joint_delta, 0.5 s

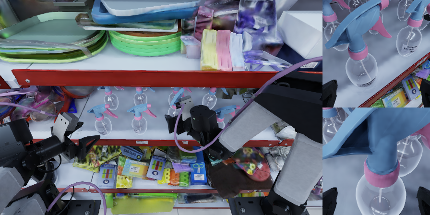R joints 44 107 27 60 17 6, 335 -56 75, 85 41 -34, 43 -90 -1, 88. L joints 25 38 8 -12 55 36, 222 261 118, 73 -56 -38, -61 -79 1, 89. Camera -75 17 558, 68 -2 -74, -2 -100 1

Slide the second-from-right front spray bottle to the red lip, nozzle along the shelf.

R466544527511438473501 L500500500500500500501
